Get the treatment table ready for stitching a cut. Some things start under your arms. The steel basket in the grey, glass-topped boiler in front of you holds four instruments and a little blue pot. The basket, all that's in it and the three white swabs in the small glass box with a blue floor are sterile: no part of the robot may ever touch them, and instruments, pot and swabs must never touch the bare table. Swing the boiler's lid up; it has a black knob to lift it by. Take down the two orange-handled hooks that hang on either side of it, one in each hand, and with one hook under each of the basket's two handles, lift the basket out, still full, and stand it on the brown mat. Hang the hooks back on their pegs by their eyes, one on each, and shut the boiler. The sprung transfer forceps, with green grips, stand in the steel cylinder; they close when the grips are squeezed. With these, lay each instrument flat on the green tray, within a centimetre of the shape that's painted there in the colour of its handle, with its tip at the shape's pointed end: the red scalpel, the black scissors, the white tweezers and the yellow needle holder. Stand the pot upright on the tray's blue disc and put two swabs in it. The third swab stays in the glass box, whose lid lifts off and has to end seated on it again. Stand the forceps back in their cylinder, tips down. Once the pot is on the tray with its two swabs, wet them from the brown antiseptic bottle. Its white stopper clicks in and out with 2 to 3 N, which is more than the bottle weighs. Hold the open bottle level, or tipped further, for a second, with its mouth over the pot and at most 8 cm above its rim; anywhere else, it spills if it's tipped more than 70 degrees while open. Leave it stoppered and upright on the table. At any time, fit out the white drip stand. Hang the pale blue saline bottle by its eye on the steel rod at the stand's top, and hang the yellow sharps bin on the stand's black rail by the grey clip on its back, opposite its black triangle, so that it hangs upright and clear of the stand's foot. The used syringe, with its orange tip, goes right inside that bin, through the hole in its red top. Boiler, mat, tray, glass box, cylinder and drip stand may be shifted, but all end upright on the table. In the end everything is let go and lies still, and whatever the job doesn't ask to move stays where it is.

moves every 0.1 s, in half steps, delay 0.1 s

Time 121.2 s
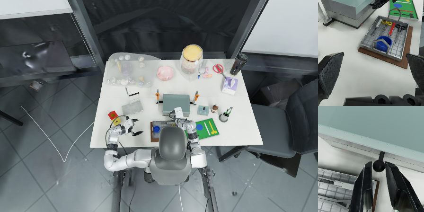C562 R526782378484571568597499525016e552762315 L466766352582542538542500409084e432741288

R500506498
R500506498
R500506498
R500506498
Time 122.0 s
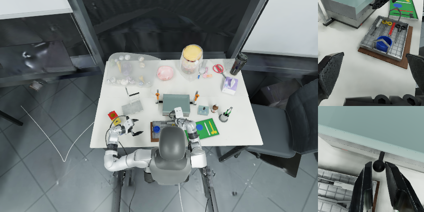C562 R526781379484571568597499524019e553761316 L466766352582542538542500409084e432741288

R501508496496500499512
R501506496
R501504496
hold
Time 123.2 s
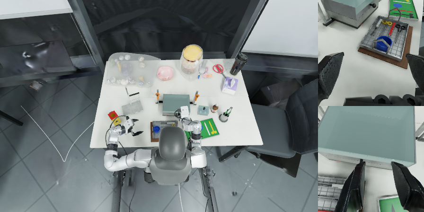C562 R536766377492562578599499512034e554761316 L466766352582542538542500409084e432741288

R580498522500512500500e576480493
R562500517500512500500e568480490
R558502519502510502500
R558504519501510504500
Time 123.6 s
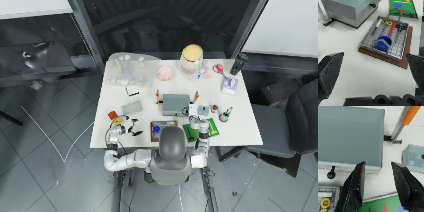C562 R548765380496561579600498506034e565757316 L466766352582542538542500409084e432741288

R584504522500516500500
R564502517500512500500e544476488
R568502518500512500500e544472486
R572504521502512500500
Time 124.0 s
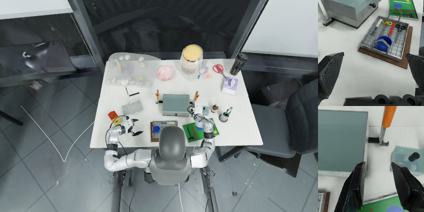C562 R559765384500561579600499500034e572754314 L466766352582542538542500409084e432741288

R574506521502514502500
R568502518502514500500
R557510512502514498500
R547516511502512498500
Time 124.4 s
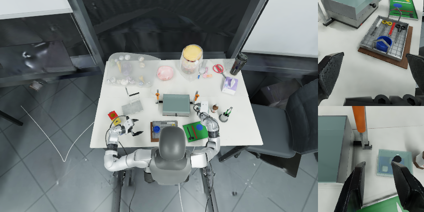C562 R568767387504561579600500495034e577750312 L466766352582542538542500409084e432741288

R543516510502512498500
R539514508503512496500
R534510505503510496500
R532508505503508496500
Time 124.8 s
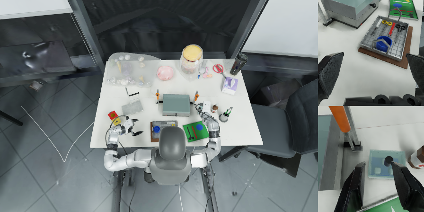C562 R573770388507561579600501490034e578750311 L466766352582542538542500409084e432741288

R528506504502508498500
R530508502500508498500
R528508502500508498500
R524506501501506496500
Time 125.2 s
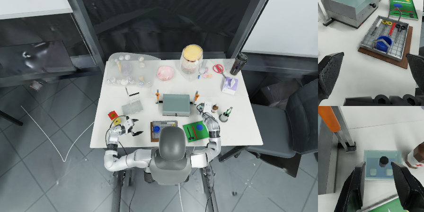C562 R575772389509561579599501488034e578751311 L466766352582542538542500409084e432741288

R522500501503506496500
R518498501
R516496500
R516496500
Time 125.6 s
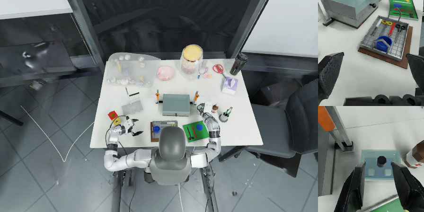C562 R576773389510561579599501486034e578751311 L466766352582542538542500409084e432741288

R514496500
R512496500
R508496499
R506496501
